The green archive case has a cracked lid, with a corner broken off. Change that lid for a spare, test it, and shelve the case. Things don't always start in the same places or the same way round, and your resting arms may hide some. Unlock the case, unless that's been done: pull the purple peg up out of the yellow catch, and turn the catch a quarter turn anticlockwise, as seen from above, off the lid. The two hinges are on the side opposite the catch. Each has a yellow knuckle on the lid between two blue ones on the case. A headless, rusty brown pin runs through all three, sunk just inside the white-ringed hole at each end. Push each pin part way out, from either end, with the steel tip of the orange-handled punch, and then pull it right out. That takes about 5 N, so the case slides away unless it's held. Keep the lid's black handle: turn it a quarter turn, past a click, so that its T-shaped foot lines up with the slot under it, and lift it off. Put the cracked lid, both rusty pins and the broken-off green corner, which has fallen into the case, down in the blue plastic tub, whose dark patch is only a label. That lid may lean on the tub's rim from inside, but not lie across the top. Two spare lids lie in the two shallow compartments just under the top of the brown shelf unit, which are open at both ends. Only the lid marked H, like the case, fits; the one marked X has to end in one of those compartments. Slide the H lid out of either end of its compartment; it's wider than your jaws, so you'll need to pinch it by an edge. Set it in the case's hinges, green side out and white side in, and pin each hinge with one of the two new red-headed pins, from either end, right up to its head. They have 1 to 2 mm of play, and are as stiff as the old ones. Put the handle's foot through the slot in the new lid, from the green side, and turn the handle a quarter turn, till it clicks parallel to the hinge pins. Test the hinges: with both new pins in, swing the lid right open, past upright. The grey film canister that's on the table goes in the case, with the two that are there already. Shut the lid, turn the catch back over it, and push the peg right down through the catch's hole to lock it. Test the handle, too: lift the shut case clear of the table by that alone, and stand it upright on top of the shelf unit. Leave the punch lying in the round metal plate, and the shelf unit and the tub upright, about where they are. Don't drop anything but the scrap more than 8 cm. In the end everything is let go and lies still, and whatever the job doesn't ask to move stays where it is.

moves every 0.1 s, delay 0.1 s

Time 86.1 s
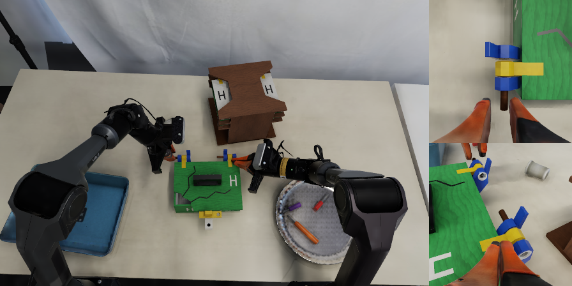C563 R519702339415543530533500594000 L474702343535594501502500400013

R504511498498501496500 L500508498
R504511498498501496500 L500505498
R504511497498500496500 L500503498
R504512497498500496500 L500502499
R504511498498501496500 L500502499
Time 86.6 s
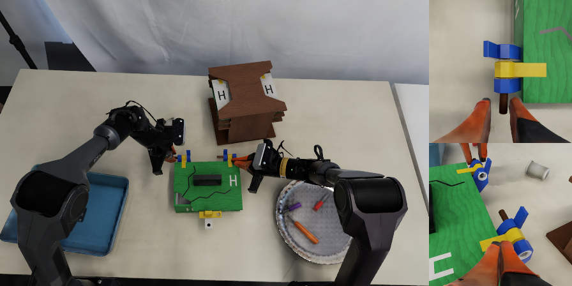C563 R519702339415543530533500594000 L474704343535594501502500400013

R504511498498500496500 L500502499
R504512497498500496500 L500502499
R504511498498501496500 L500502499
R504511497498500496500
R504511497498500496500
R504511498498500496500
R504511497498500496500
R504511497498500496500 L500500500500500500487
R504511497498500496500 L500500500500500500487
